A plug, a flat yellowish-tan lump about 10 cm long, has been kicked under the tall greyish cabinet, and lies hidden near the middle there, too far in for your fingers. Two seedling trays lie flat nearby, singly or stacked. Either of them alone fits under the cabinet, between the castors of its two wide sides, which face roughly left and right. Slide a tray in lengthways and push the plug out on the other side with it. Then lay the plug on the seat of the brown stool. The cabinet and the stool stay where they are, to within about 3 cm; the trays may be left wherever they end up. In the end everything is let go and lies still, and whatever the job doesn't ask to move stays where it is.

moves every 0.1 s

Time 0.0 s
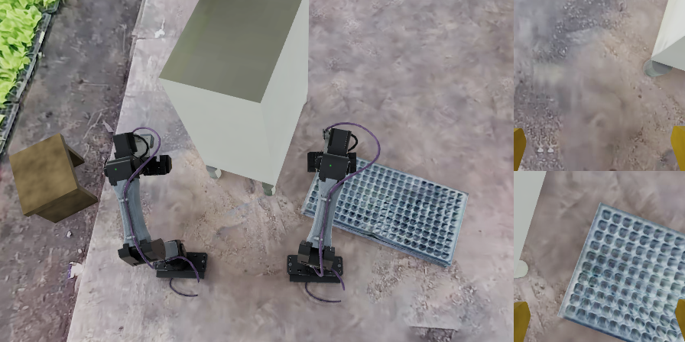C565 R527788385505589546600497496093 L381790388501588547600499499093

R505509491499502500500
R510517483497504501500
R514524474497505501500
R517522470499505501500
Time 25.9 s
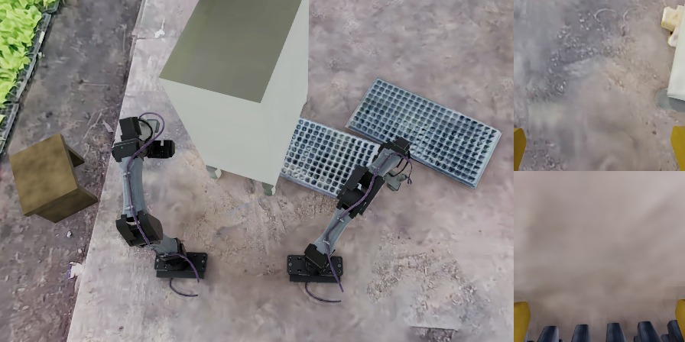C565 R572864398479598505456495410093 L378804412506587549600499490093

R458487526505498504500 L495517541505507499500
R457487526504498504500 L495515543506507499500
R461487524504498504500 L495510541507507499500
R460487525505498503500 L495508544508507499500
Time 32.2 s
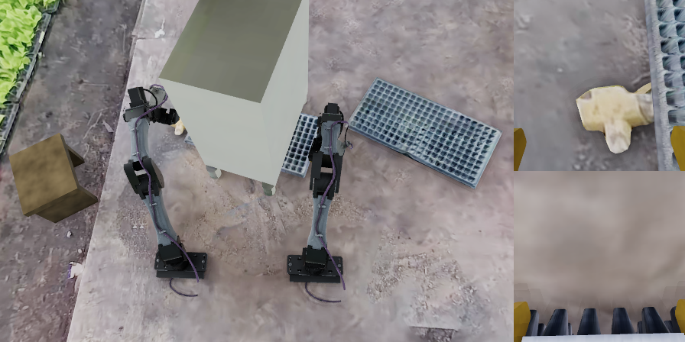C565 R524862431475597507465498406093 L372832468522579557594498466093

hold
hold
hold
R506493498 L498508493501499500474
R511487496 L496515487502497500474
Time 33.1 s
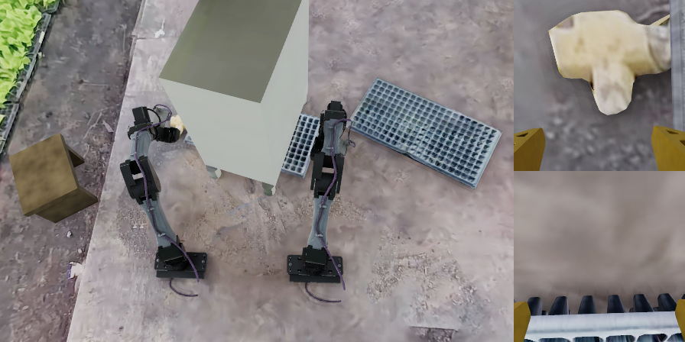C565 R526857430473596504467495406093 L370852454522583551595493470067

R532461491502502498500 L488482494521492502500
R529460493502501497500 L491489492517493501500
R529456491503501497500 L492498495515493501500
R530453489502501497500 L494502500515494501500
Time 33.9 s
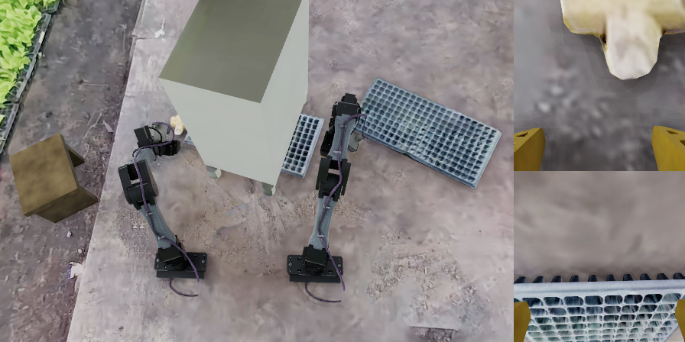C565 R534843427473596505467495406093 L367863449518575563597497477067

R513490495501501497500 L524500513507497501500
R513490497502501497500 L523502509504497501500
R513490497503502497500 L517505511502496501500
R514490498503502497500 L509507512501496501500
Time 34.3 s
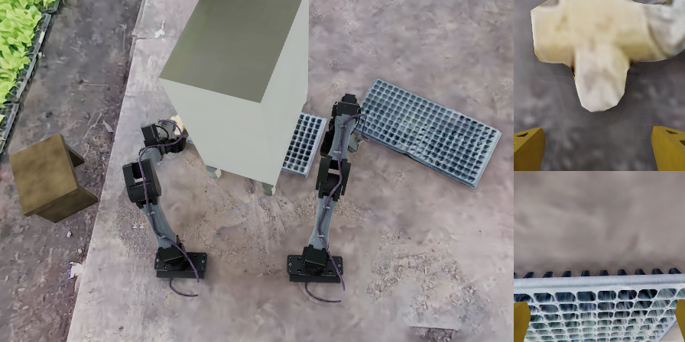C565 R534843427472596504468494406093 L374863452519573566597497475067

R514490498503502497500 L507507514501496501500
R514490498503502497500 L506502513502496501500
R514490498503502497500 L505500513502496501500
R514490498503502497500 L503500512501496501500
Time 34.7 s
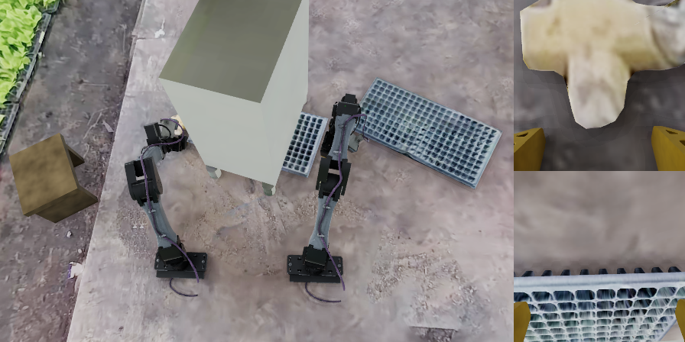C565 R534843427472596504467495406093 L375864455519572566597497476067

R513490498503501497500 L503500514501496501500
R510491498502501497500 L503501512501496501500
R506495499501500497500 L503501511500496501500
R503499499 L502501510500496501500
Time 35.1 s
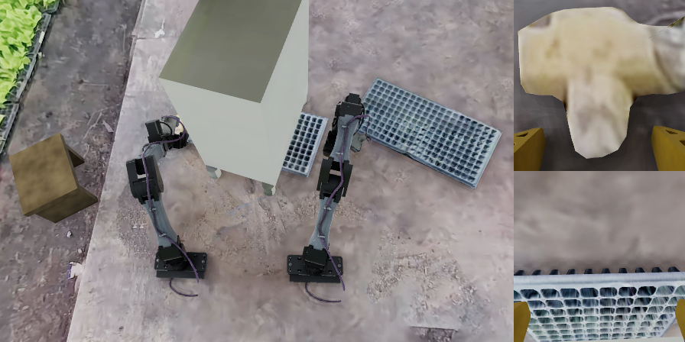C565 R536840426473596506466497406093 L376864459519571567597498475067

R503500499 L502501507499496501500
R503500499 L501502503499496501500
R503500499 L501502501499496501500
R503500499 L501501501499496501500
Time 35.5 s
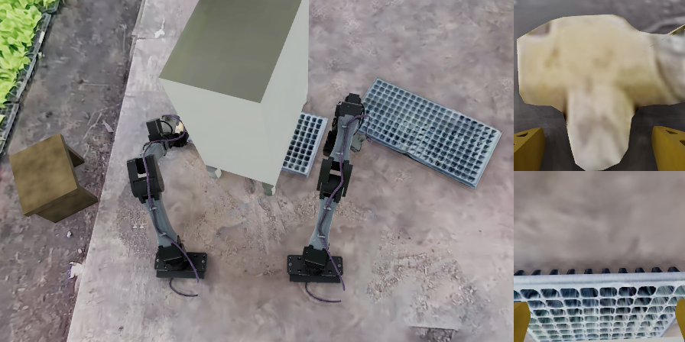C565 R536840426473596506466497406093 L376864460519571567597498475067

R502500499 L501501501499496501500
L501501501499496501500
L501501501499496501500
L501501501499496501500
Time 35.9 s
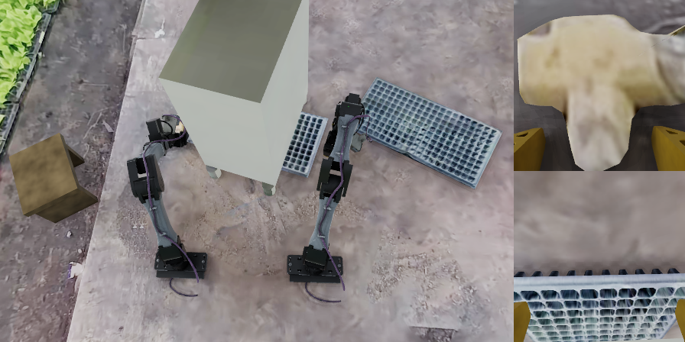C565 R537840426474596506466497406093 L376864460518572567597498476067

L501501501499497501500
hold
hold
hold
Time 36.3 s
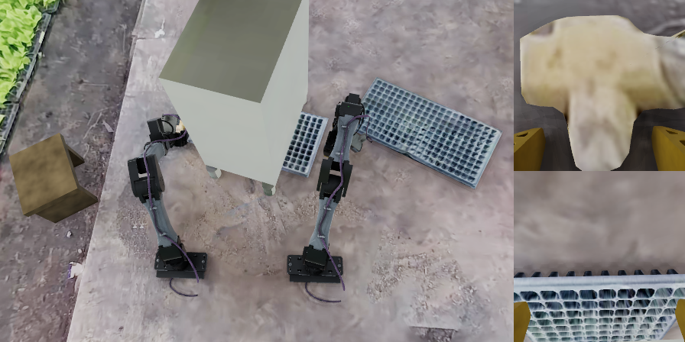C565 R537840426475597506466497406093 L376864461516572568598498478067

hold
L502501499
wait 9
L502499502500500500482
L502498505500500500482
L500498504500500500491
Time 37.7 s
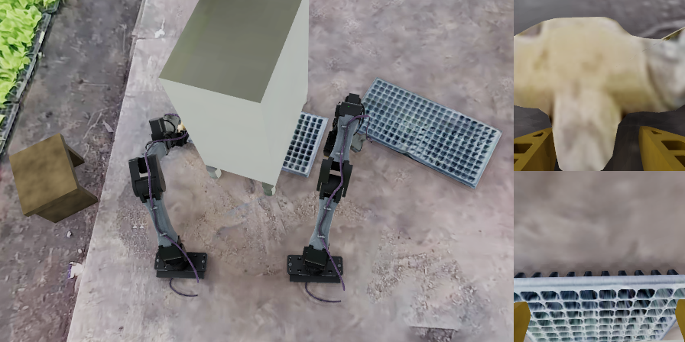C565 R537840426475597506466497406093 L378864461516572567597499478049

L495498504500499500460
L494498503500499500460
L494498503501499500469
L494498503501499500489
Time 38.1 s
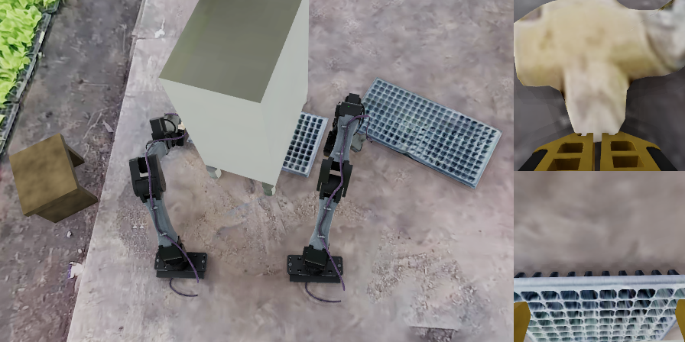C565 R537840426475597506466497406093 L378864461516573567598499478000

L494498503
L494498503
L494498503
L494498503
L494498503
L495498503
L497498502
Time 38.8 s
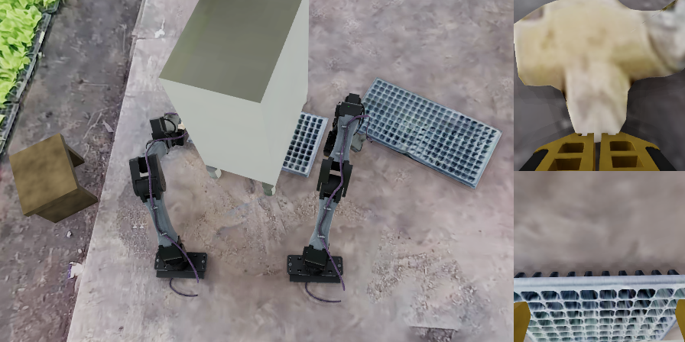C565 R537840426475597506466497406093 L378864461516573567598499478000

L499498501
L498498501
L498498501
L498498501
L499498501
L499498501
L498498501
L498498501
L498498501
L499498501
L499498501
L498498501
L499498501
L499498501
L499498501
L499498501
L498498501
L498498501
L499498501
L499498501
L499499501
L499498501
L503497498
L507496494
L517495492
L524494489
L529494495500499500500
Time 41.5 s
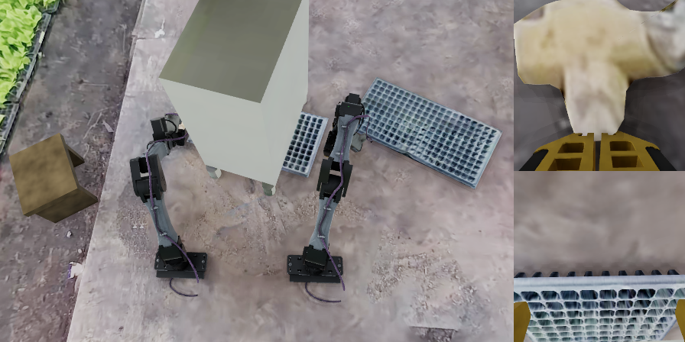C565 R537840426475597506466497406093 L378864461515572568598499480000

L534495502500499500500
L515495508500494500500
L492494511500489500500
L472495511500485500500
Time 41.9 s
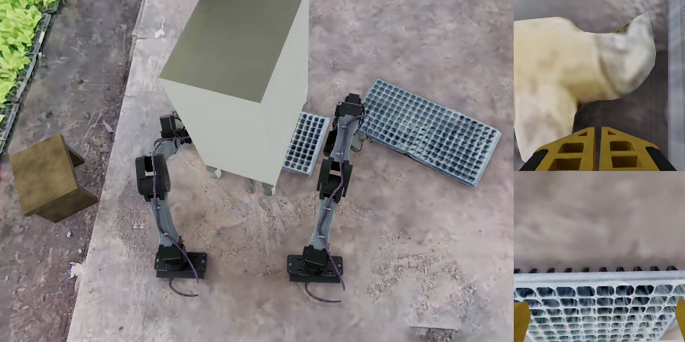C565 R537840426475597506466497406093 L386863464514572568598498482000

L463498508499483500500
L456501508499482501500
L453502511499481501500
L456501517499481502500
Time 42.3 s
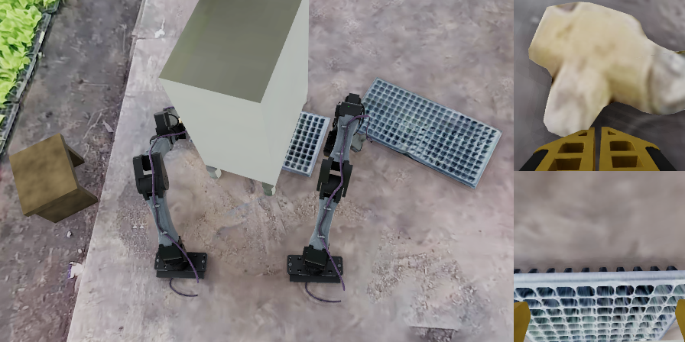C565 R537840426475597506466497406093 L377863468506572570600497495000

L462501520499482502500
L470498522499484501500
L475496522499485501500
L486484507498489501500
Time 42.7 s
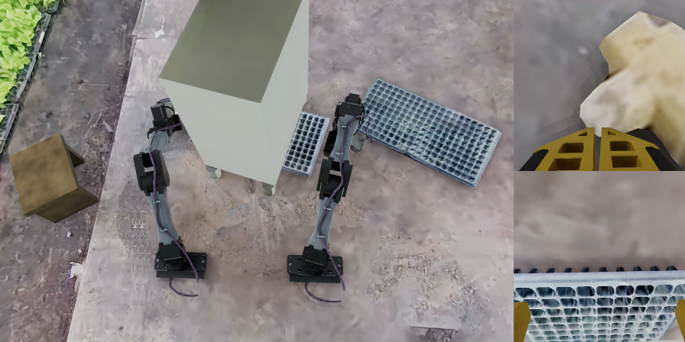C565 R537840426475597506466497406093 L368861478494571570599498510000

L495473491498492501500
L510469479497495501540
L521459477499496501540
L522454482502496502540
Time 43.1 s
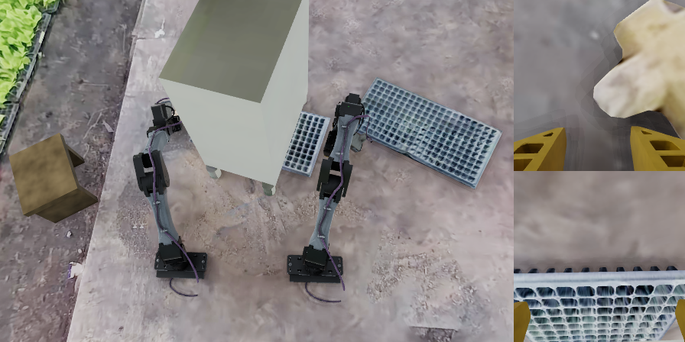C565 R537840426475597506466497406093 L369860473491575566599498516042

L524456490504498502540
L518466492504498502540
L509476490502497502527
L505480489501496502511
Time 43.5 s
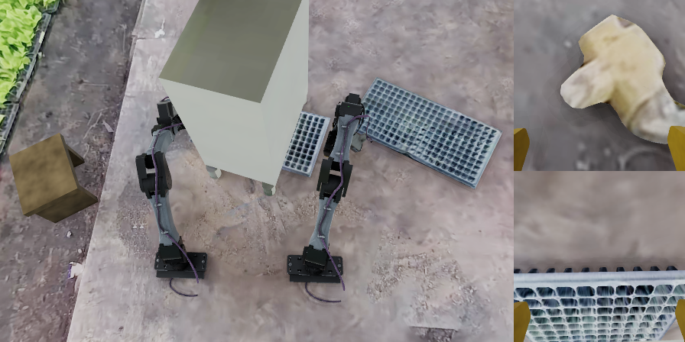C565 R537840426475597506466497406093 L376855472491574567599498516090

L504476491502497502500
L507472492503497502500
L509471492503498502500
L507471492503498502500
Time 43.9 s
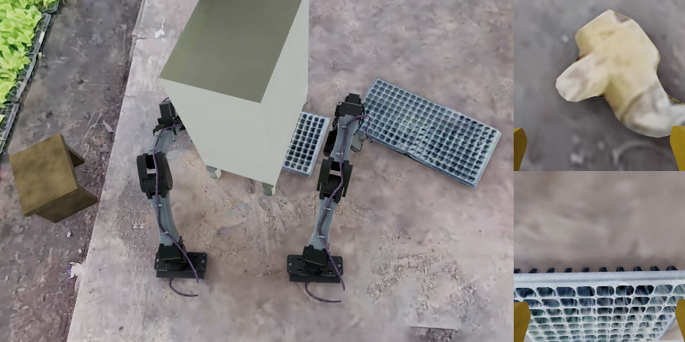C565 R537840426475597506466497406093 L377855471490575566599498517092

L504474493503498502500
L501476493503498502500
L499477493503498502500
L500477493503499502500
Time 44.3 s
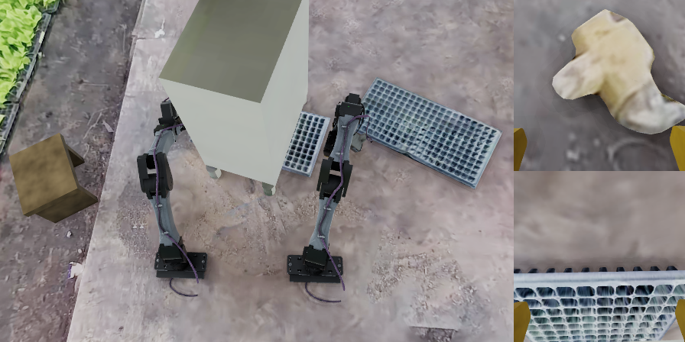C565 R537840426475597506466497406093 L378854471490575566598498517092

L500476494503499502500
L499475495504499502500
L500474495504499502500
L500474495504499502500
L500474496504499502500
L500474496504499502500
L499474496504499502500
L499474496504499502500
L500474496504499502500
L499474496504499502500
L500474496504499502500
L500474496504499502500
L499474496504499502500
L500474496504499502500
L499474496504499502500
L499474496504499502500
L500474496504499502500
L500474496504499502500
L500474496504499502500
L500474496504499502500
L499474496504499502500
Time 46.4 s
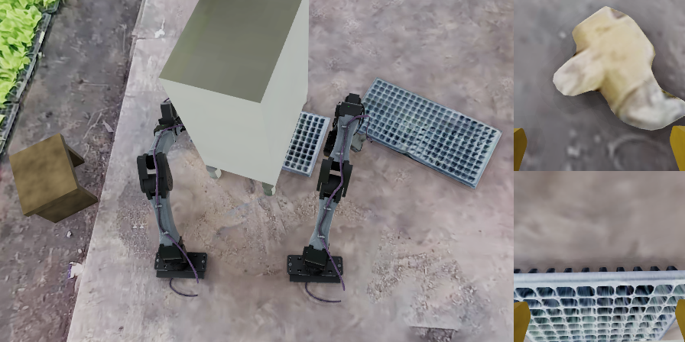C565 R537840426475597506466497406093 L378854470490575566598498517092

L500476497504499502500
L500481499503499502500
L500490498
L501494498
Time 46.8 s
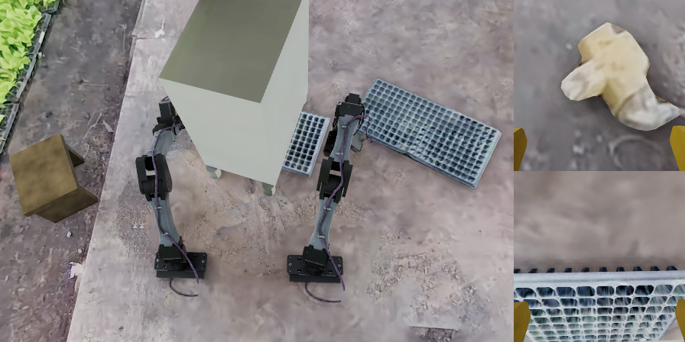C565 R537840426475597506466497406093 L378850470489573567598499518092

L501494498
L501494498
L497500497501503501500
L493507497501506501500
L488516497501511500500
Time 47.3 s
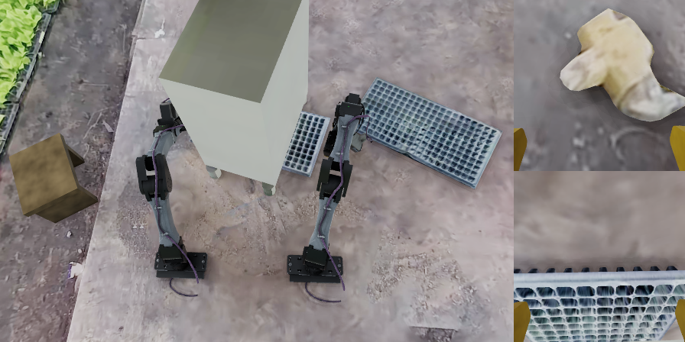C565 R537840426475597506466497406093 L378853468489575565599500517092

L487520502503516500500
L489524504505516500500
L497530505504514500500
L516529507503511500500
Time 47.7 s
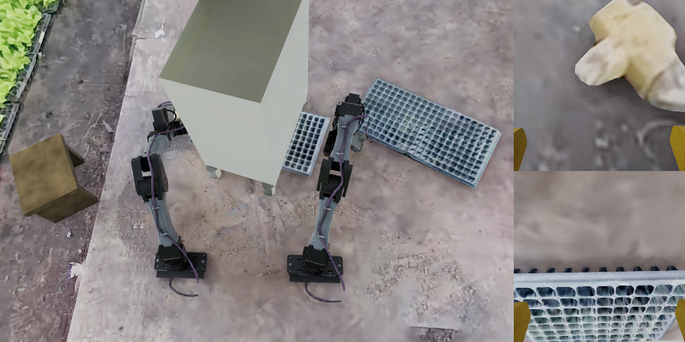C565 R537840426475597506466497406093 L373856467494573568600499509092

L528526508502509500500
L537523507501508499500
L541521507500506499500
L532521512500502499500
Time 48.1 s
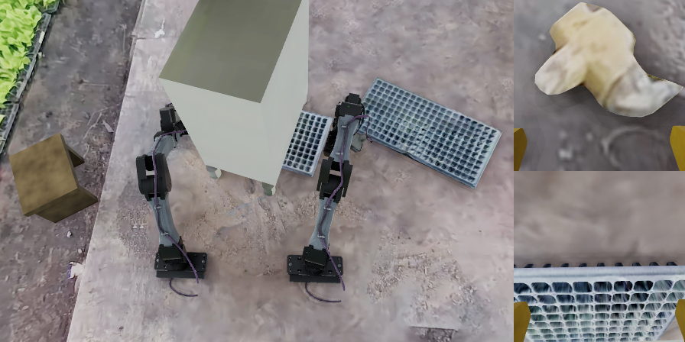C565 R537840426475597506466497406093 L382857469498571570600500503092

L526524515498499499500
L516525522498495499500
L509526525497494499500
L502527515495494499500
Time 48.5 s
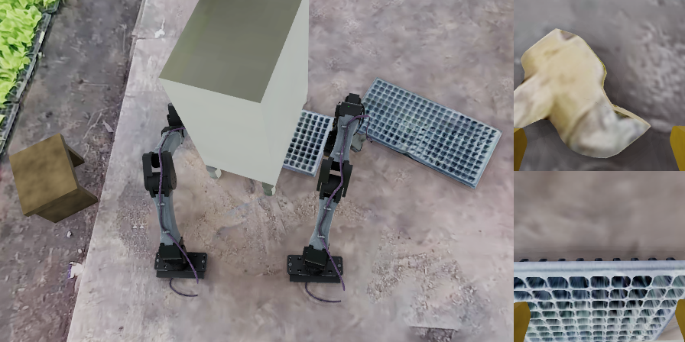C565 R537840426475597506466497406093 L387856477497568573600498506092

L495528510494493500500
L491528507493492500500
L491527509494492500500
L493525506495494500500
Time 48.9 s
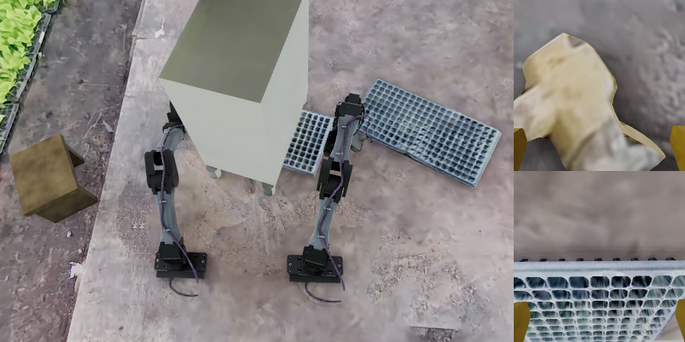C565 R537840426475597506466497406093 L386858480492570571599498512092

L493522504496494500500
L493521505496495500500
L492520507497495500500
L492520508497494500500
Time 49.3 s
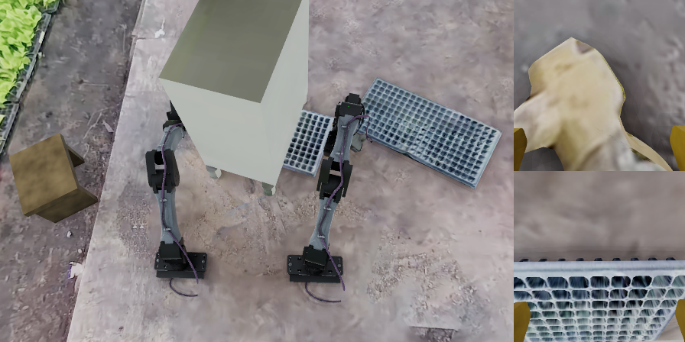C565 R537840426475597506466497406093 L384858482490570571599498516092

L491522506496494500500
L492522505496495500500
L494522502496496500500
L495522500496497500500
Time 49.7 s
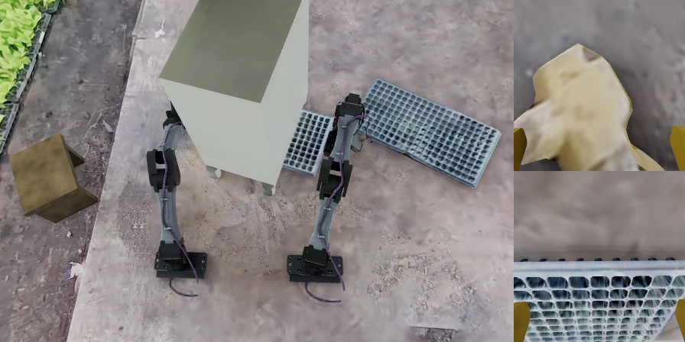C565 R537840426475597506466497406093 L383859483487570570598498520092

L495521500497498500500
L496520500497499500500
L496520501
L497520501497499500500
L497520501
L497520501
L496520501
L496520501
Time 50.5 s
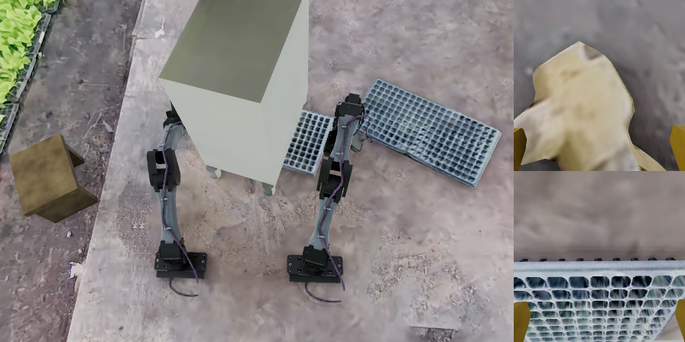C565 R537840426475597506466497406093 L383859484486571569598498521092

L497518500
L498517499
L498517499
L498517499
L498517499
L498517499
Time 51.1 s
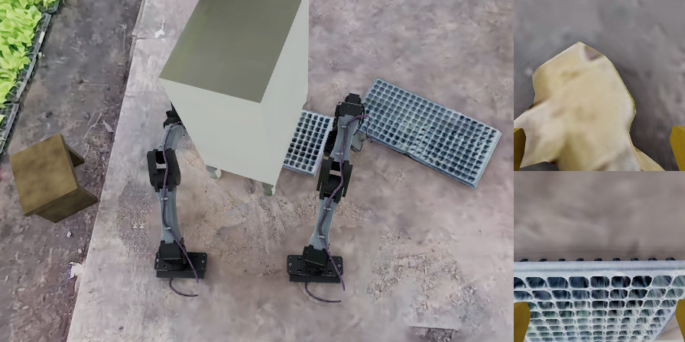C565 R537840426475597506466497406093 L383860484486571569598499521092

L499517499
L500515498
L500515497
L501515497
L501515497
L501515497
L500515497
L500515497
L501515497
L501509497496497499500
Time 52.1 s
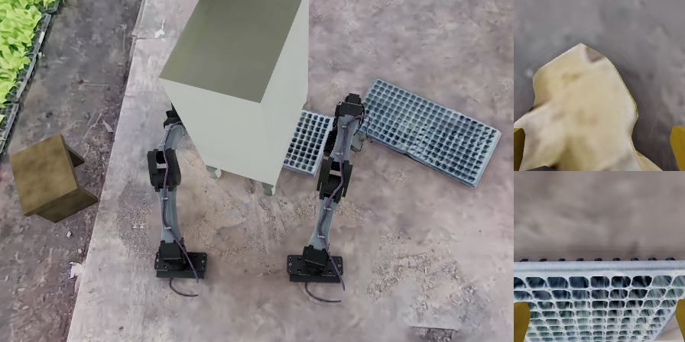C565 R537840426475597506466497406093 L382860485485570569598499522092

L501503497495494499500
L504499490494491499500
L507496482494490499500
L512500475495493499500
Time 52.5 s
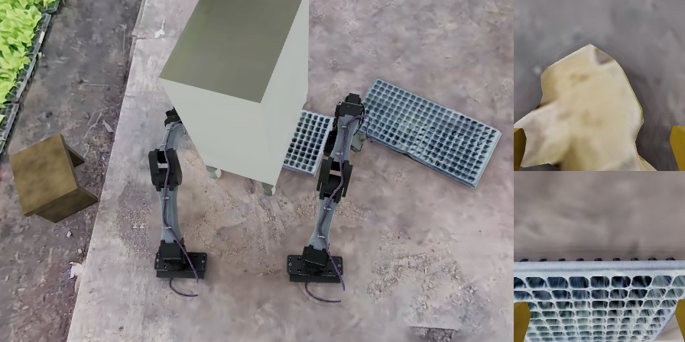C565 R537840426475597506466497406093 L382860484480571567596499530092

L516503469495496499500
L516508472495498498500
L514513480496500497500
L509512491497502499500
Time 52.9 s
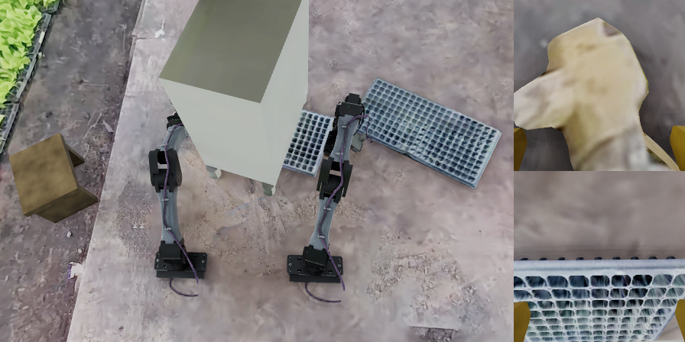C565 R537840426475597506466497406093 L383861480477572565594498535092

L507513495496503500500
L504513498495504501500
L502513501495504501500
L501512503496504501500
